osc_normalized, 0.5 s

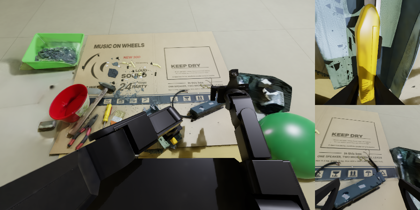R 608 -282 238, 83 -12 -54, -4 -99 17, 99. L 447 -38 38, -6 -6 -100, 59 -81 1, 23. Base. Camera 218 25 757, 50 0 -86, 0 -100 -1

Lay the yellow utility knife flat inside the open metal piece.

[0.000, 0.000, 0.000, 0.000, 0.000, 0.000, -0.98, 0.004, 0.015, -0.009, 0.022, 0.008, 0.015, 0.33, 0.000, 0.000, 0.000]
